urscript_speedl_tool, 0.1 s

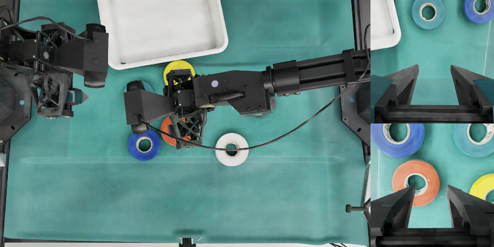R -14 698 114, -24 97 -3, -15 0 99, 39. L -186 593 157, 24 97 0, 2 -1 -100, 40. Camera 769, 1 99 14, 100 -1 0

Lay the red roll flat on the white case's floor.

speedl(in_tool([-0.011, -0.006, 0.026, 0.00, 0.00, 0.00]), a=5) # right
rq_move(99) # right
speedl(in_tool([-0.002, 0.002, 0.023, -0.02, -0.08, 0.05]), a=5) # left
rq_move(97) # left
